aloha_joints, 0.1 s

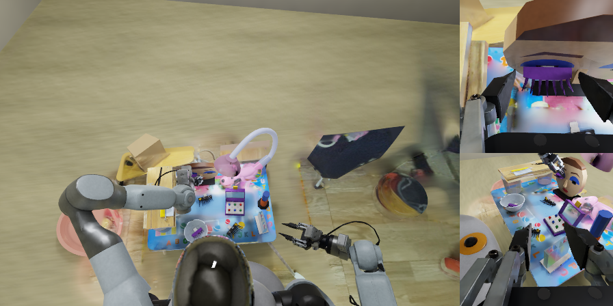R joints -119 49 76 122 38 0 -67, 251 -239 229, 43 82 -37, 89 -46 0, 37. L joints -48 -63 114 -107 -145 -19 -41, 559 142 101, 62 1 -79, 1 -100 0, 70. Camera 42 -32 1288, 47 -2 -88, -7 -100 -1
[-0.843, -1.106, 1.996, -1.863, -2.523, -0.330, -0.724, 0.76, -2.078, 0.847, 1.318, 2.128, 0.670, 0.005, -1.170, 0.40]

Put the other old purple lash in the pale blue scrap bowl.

[-0.831, -1.100, 1.981, -1.854, -2.515, -0.312, -0.733, 0.71, -2.078, 0.847, 1.318, 2.128, 0.670, 0.005, -1.170, 0.39]
